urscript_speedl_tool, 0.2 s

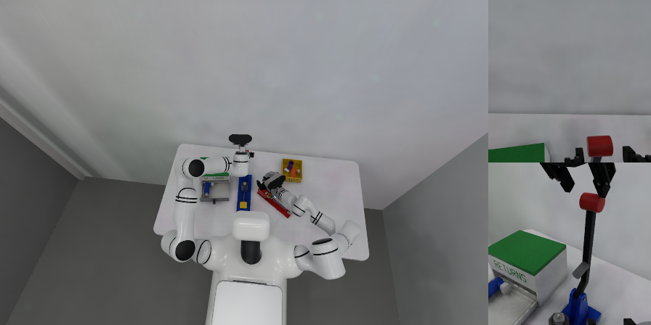R 94 1217 603, -43 59 68, 84 0 53, 35. L 6 1090 695, 6 78 62, 100 -1 -7, 49. Camera 1379, 0 86 51, 100 0 0

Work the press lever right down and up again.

speedl(in_tool([-0.002, 0.001, 0.001, 0.00, 0.00, 0.00]), a=5) # right
rq_move(112) # right
speedl(in_tool([0.008, 0.006, 0.064, 0.00, 0.00, 0.00]), a=5) # left
rq_move(55) # left
